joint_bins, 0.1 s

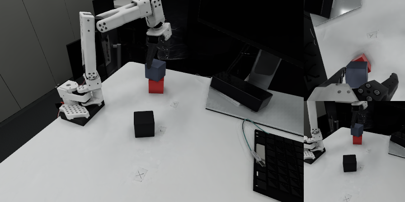R joints -48 10 -22 87 -150, 163 178 125, 18 20 -96, -24 -94 -23, 77. Camera 326 -288 353, -31 72 -62, 92 39 -1

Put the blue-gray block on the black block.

123 132 121 131 128 175
